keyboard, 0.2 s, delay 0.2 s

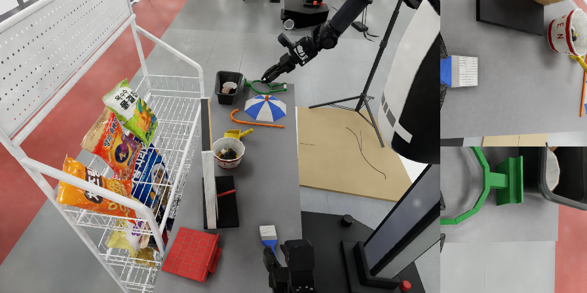R 207 742 1186, -72 69 7, 10 0 100, 25. L 139 690 307, -4 58 81, 100 0 5, 30. Camera 763, -1 71 70, 100 1 0

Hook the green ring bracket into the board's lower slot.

R> a1 f1 x25
